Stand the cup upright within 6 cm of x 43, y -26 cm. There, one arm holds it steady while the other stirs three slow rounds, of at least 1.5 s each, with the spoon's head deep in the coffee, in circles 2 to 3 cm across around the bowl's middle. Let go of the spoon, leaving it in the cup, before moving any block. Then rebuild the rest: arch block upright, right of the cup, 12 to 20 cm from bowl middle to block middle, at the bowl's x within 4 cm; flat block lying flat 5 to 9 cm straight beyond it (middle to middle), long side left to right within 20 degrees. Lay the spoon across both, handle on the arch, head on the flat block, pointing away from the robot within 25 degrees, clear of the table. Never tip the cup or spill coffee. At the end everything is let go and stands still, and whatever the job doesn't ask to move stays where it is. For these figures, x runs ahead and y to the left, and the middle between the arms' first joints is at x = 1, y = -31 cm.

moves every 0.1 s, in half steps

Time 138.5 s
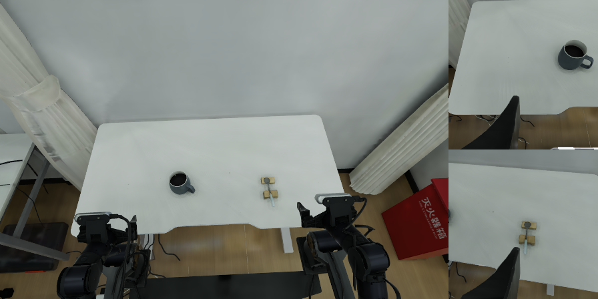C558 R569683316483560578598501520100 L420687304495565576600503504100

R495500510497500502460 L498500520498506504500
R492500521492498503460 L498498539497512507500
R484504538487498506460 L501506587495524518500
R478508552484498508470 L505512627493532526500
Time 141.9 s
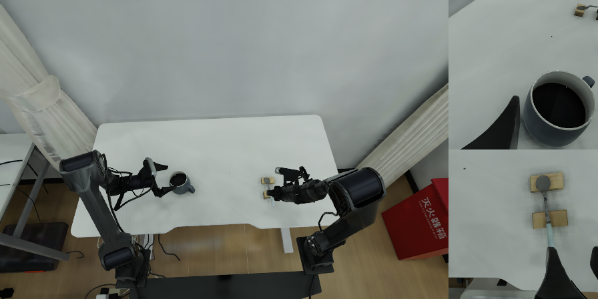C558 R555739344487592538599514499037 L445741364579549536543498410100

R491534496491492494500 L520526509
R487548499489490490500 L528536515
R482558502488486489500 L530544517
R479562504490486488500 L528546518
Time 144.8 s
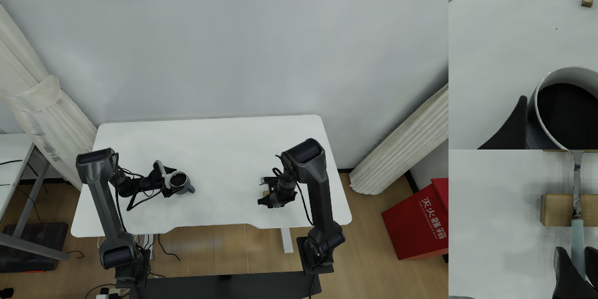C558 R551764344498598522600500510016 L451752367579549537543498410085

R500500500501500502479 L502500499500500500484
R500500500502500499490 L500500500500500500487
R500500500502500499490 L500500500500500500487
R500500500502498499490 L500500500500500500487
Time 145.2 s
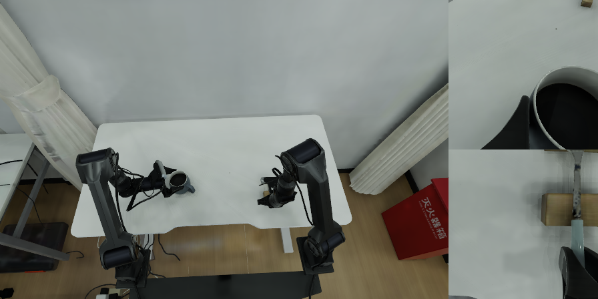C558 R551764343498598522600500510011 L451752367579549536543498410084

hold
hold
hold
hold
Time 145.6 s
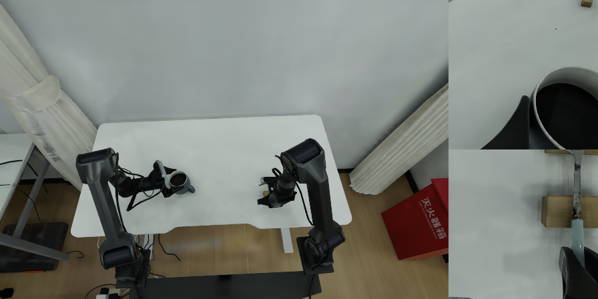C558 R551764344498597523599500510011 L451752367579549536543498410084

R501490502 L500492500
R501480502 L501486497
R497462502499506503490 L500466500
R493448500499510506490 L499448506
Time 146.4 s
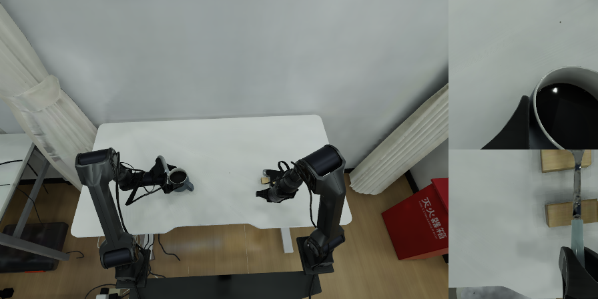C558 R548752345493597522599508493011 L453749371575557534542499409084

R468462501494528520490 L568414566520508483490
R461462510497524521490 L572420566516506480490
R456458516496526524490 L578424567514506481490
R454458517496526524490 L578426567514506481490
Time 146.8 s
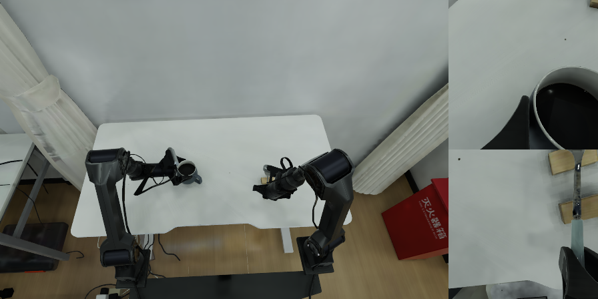C558 R542747346486597522596518480011 L462747378576557532538502408084

R451456519494526525490 L584428565513506480490
R446454520493526526490 L588428565513508480490
R450458518492524524490 L582428559512506481490
R443452522491526527490 L585432553509506480490
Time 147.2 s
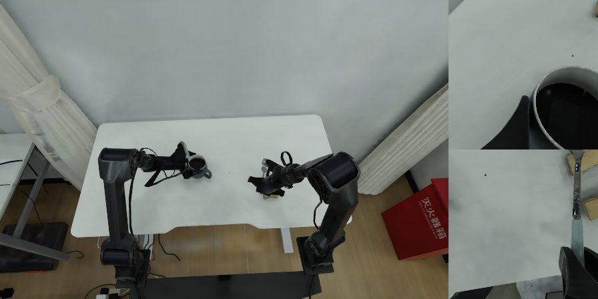C558 R535742350477595521589529466011 L473747385577557530535502406084

R436446526489528531490 L589436548506508480490
R449456520492520524490 L571434538506506480490
R448454523488522526490 L560440528506506480490
R442450527485524528490 L552446522507506481490
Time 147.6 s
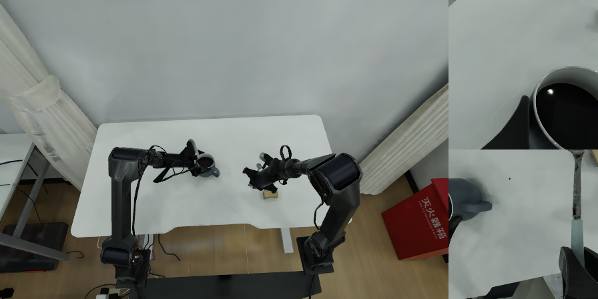C558 R526736354468593519580538453011 L481750387577557527534498406084

R453456523489520524490 L543444523507506481490
R451454526485520526490 L534444524510504482490
R447452529482522528490 L529450520510504482490
R458460524486518523490 L525448517510504482490
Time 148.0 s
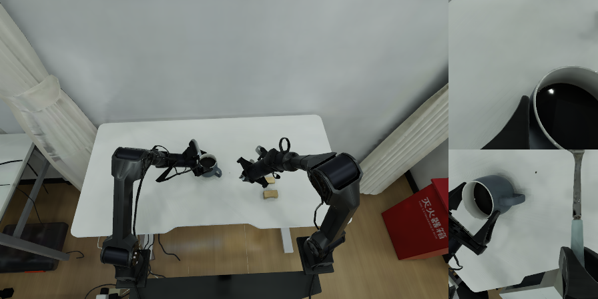C558 R518729358457589518569544443011 L483751388578557526533497406084

R457462525482520523490 L524454516508504483490
R453458530477522527490 L523460514509504485490
R444452538473524531490 L520466513509504485490
R443448541469526534490 L519472512508502486490
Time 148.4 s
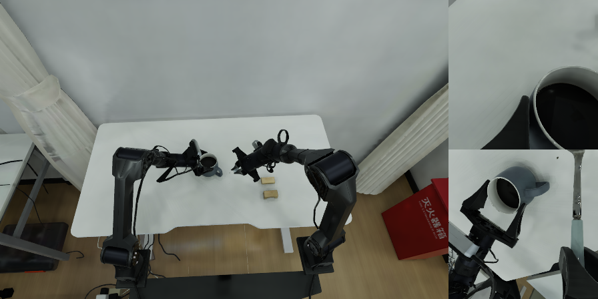C558 R509723364447584514555546430011 L484751389579555526533498406084

R446452541467524535490 L518476510506502487490
R450452541467524535490 L515482509505502490490
R453456542466522533490 L513488506505502490490
R455458540465520534490 L512494504504502491490
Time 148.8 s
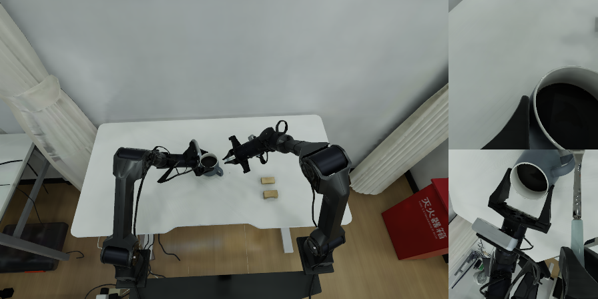C558 R501717371435575508537541417011 L484751389581552527533498405084

R457460541462518533490 L511496502502502492490
R462464541462516533490 L509500499503502493490
R463468540461514532490 L507502500
R465470539461512532490 L506502498
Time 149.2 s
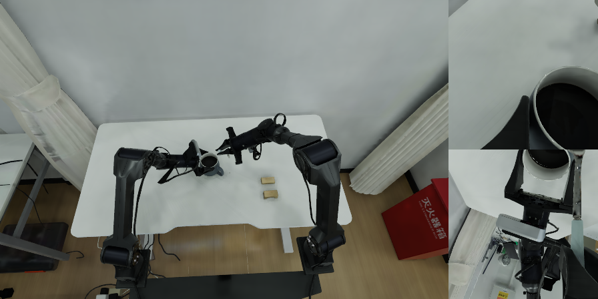C558 R495714377425566502524530408011 L485752389582550527533498405084

R465474539459510533490 L506502498
R465478539459508533490 L506502498
R466486536459506533490 L506500498
R466490533459504533490 L508500497
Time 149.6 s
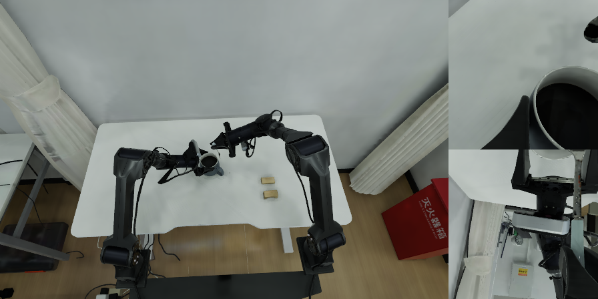C558 R488714385414551493514511402011 L485752389582550527533498405084

R471502525466500529490 L508502497
R476512518473500524490 L506502498
R482522509484498515490 L506500498
R489530505490498511490 L506500498
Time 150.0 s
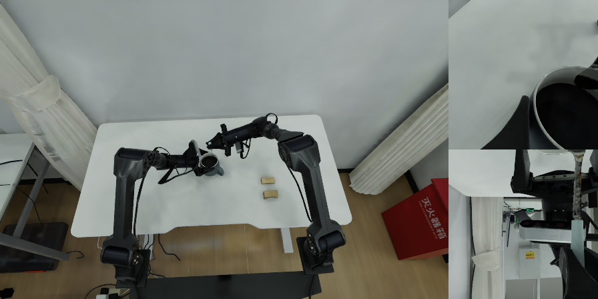C558 R484720388410541488512498401011 L485752390582549528533498405084

R494532502495498508490 L506500498
R497528499497498507490 L506502498
R498518501499498506490 L506502498
R499510503 L506500498
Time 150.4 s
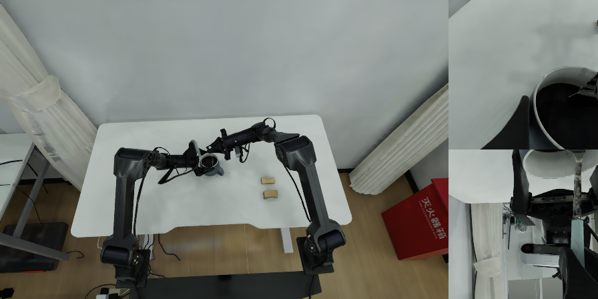C558 R483728388410541487512496401011 L485752390582549528533498405084

R499506503502498506490 L506500498
R499504503502498506490 L506500498
R499502503 L506502498
R499500503 L505502497
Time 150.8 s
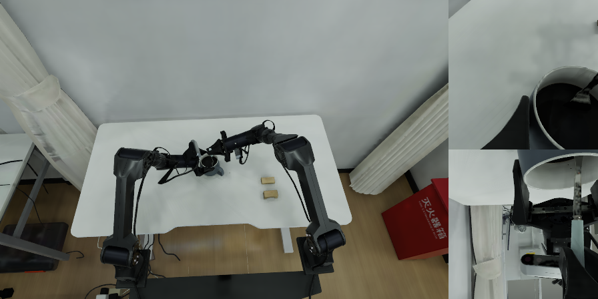C558 R483732388409541487513496401011 L485752390582549528533498405084

R499498503 L506500498
R499498503 L506500498
R499496503 L506502498
R499492503 L506502498
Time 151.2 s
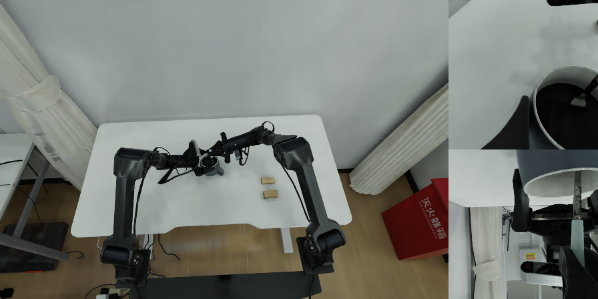C558 R483734387409540487513496401011 L485752390582549528533498405084

R499486503 L506500498
R499484503 L506500498
R499482503 L506500498
R499484503 L505502497
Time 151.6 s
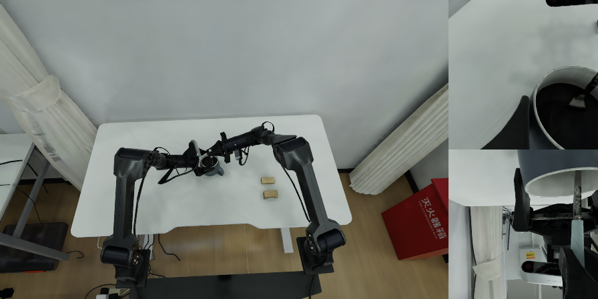C558 R483733388409540487513497401011 L485752390582549528533498405084

R501488502 L505500497
R501490502 L506500498
R501494502 L506502498
R501496502 L505502497
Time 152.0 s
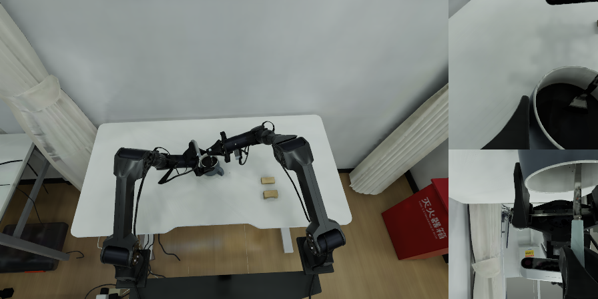C558 R483733388409539486513497401011 L485752390582549528533498405084

L505500497
L505502497
R492506498503498501490 L502500499
R485514495506496501490 L500500500
R481522496502498499490
R482532495496500498490
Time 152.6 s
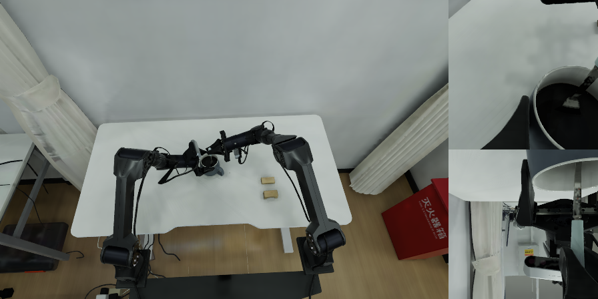C558 R482733389408538487514499401011 L485752390583549528533498405084

R486534497488504496490
R493532500481508496490
R503524508478512495490
R511518514480512494490
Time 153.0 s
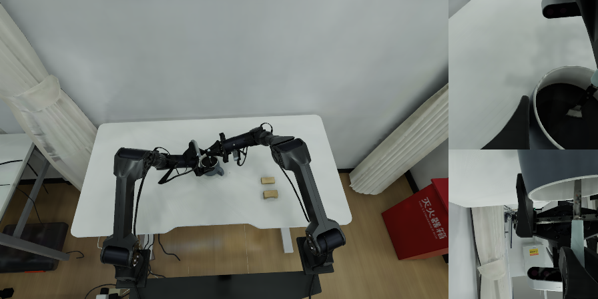C558 R481735389408537487511491401011 L485752390583549528533498405084

R515516516485510495490
R518514517490510495490
R517516513498506497490
R513516509502502496490
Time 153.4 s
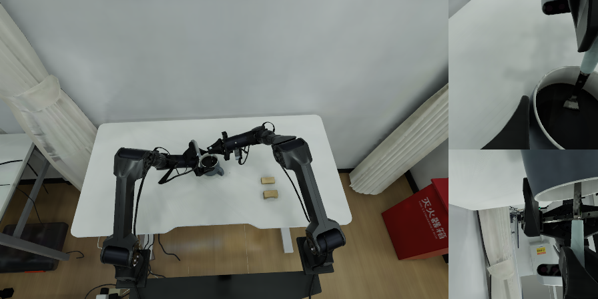C558 R483735391408537489507487401011 L485752390583549528533498405084

R506516501511498498490
R501516497516494499490
R495516492521490499490
R487516487523488499490
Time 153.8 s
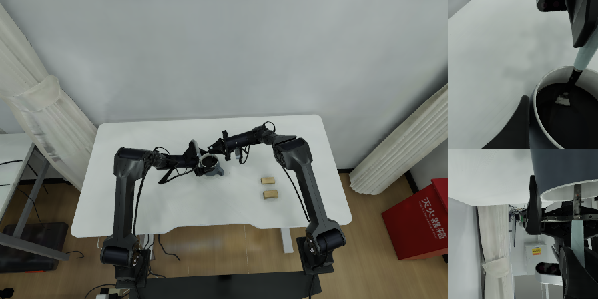C558 R484735392408537490510496401011 L485752390583549528533498405084

R481516481523486499490
R479516478523486499490
R474516474518486498490
R475516471513488499490
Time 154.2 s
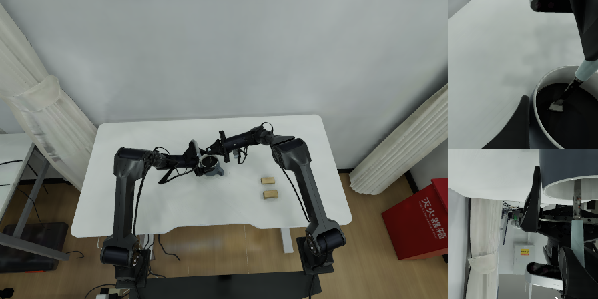C558 R481735390408537488516507402011 L485752390583549528533498405084

R477516474506492498490
R482516478502494496490
R488516484492498495490
R493516488487502494490
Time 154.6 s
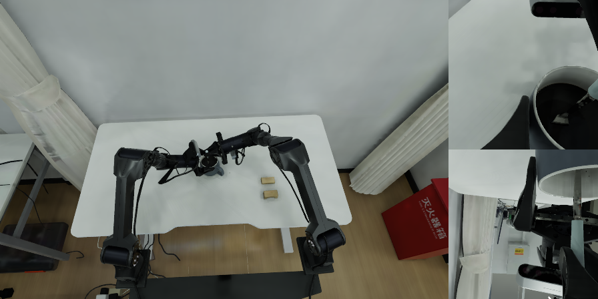C558 R479735388408537486519508402011 L485752390583549528533498405084

R498516494481506493490
R503516498477510493490
R509518504474512493490
R514518508474514493490
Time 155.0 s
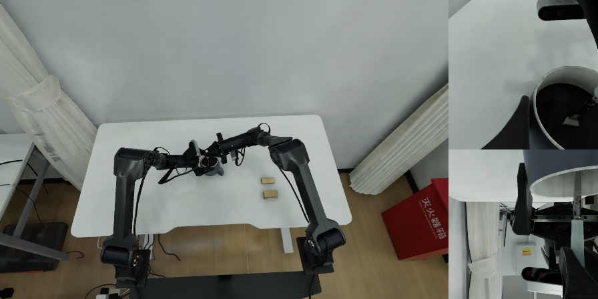C558 R479735388408537485515498401011 L485752390583549528533498405084

R517518513476514492490
R522518517479514492490
R523516518484512493490
R522518517490510495490
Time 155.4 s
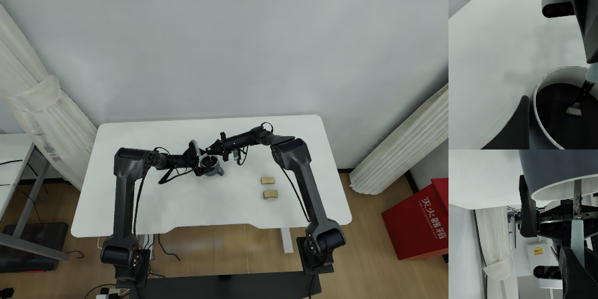C558 R482735391408537488508488401011 L485752390583549528533498405084

R517516513497506495490
R513516509502502496490
R506516501511498498490
R501516497515494498490
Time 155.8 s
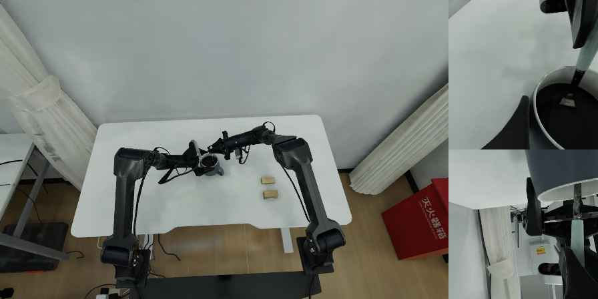C558 R484735392408537489507490401011 L485752390583549528533498405084

R494516490521490499490
R489516486523488499490
R483516480523486499490
R478516476523486499490
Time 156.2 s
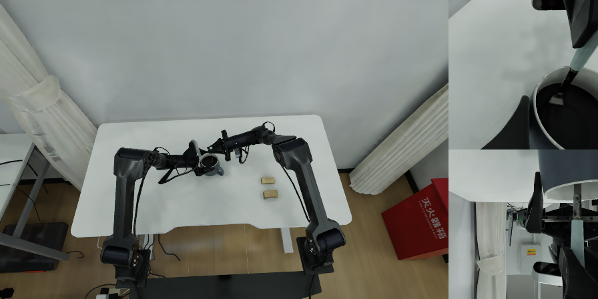C558 R483735392408537489512502401011 L485752390583549528533498405084

R475516471518486498490
R475516471513488499490
R478516473505492497490
R482516478501494497490
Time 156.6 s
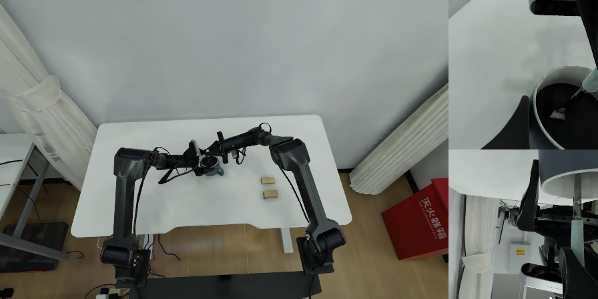C558 R480735388408537486518509402011 L485752390583549528533498405084

R487516482492498495490
R491516486487502494490
R498516494481506493490
R503518498477510493490
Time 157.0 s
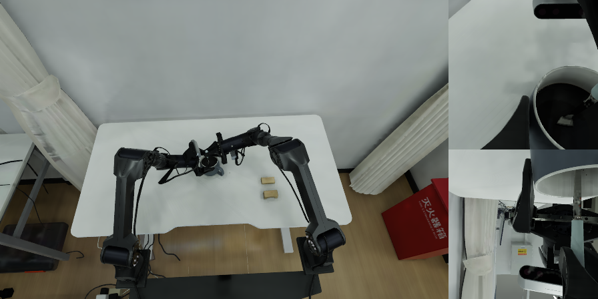C558 R479735388408537486517504402011 L485752390583549528533498405084

R509518504474512493490
R515518509474514493490
R519518512476514492490
R523518518479514492490
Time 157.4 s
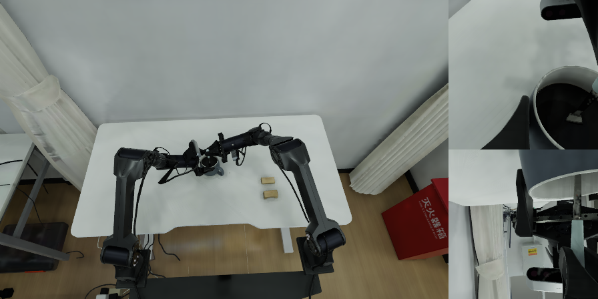C558 R480735389408537487511492401011 L485752390583549528533498405084

R522518517484512493490
R521518515490510495490
R516516511497506495490
R514516508502502496490
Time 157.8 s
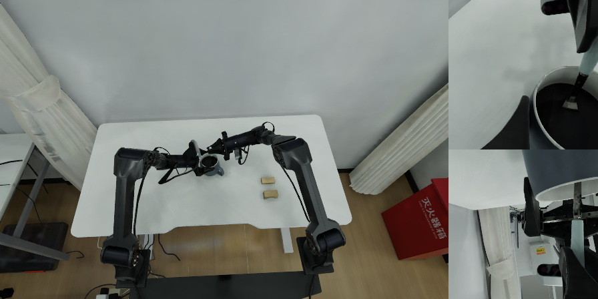C558 R483735392408537489507487401011 L485752390583549528533498405084

R506518501510498496490
R501516497515494498490
R494516490521490499490
R489516486523488499490
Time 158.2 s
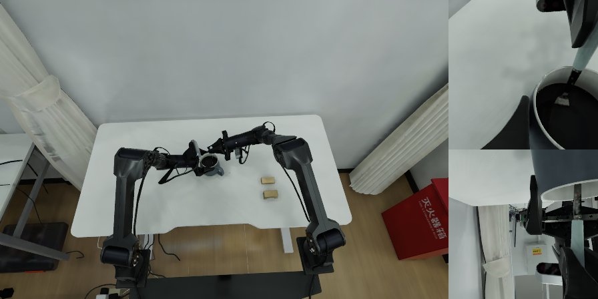C558 R484735392408537490509495401011 L485752390583549528533498405084

R483516480523486499490
R478516476523486499490
R475516471518486498490
R475516471513488499490
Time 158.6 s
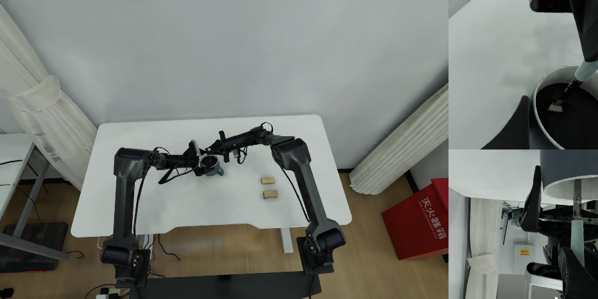C558 R481735390408537488516508402011 L485752390583549528533498405084

R478516473505492497490
R483516477501494497490
R487516482492498495490
R491516486487502494490
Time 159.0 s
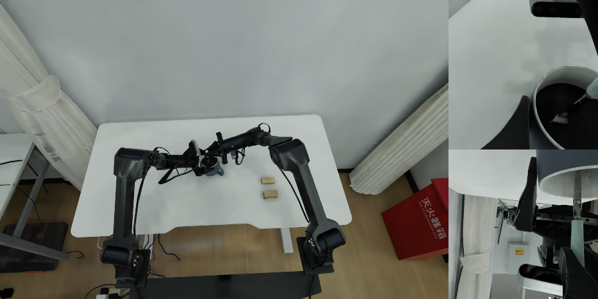C558 R479735388408537486518509402011 L485752390583549528533498405084

R497518492481506493490
R503518498477508493490
R509518504474512493490
R514516508474514493490
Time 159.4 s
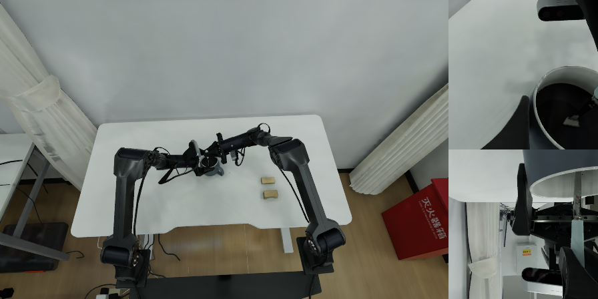C558 R479735388408537486515497401011 L485752390583549528533498405084

R516516511477512493490
R519518512481512493490
R517516513484510493490
R516516511490508495490
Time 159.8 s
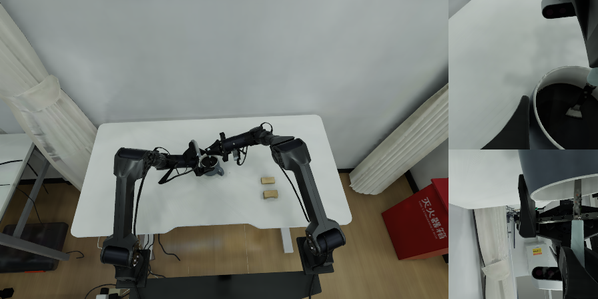C558 R481735390408537488509488401011 L485752390583549528533498405084

R515516509492506495490
R513516506495504496490
R510516505501502497490
R507516503508500497490
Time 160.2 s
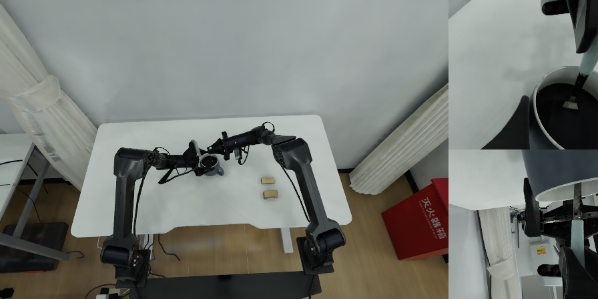C558 R483735392408537489507487401011 L485752390583549528533498405084

R504516500507498496490
R503516498
R503516498
R503516498
R503516498
